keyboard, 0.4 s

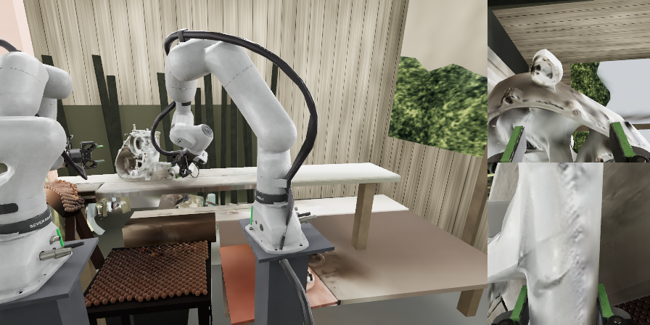R -358 381 1209, -59 69 43, 59 73 -35, 57. L -766 304 1291, 60 8 79, 8 -100 3, 76. Camera 453, 0 26 96, 100 0 0

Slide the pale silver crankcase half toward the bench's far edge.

R> d5 r5 w10 q2 l1 x40
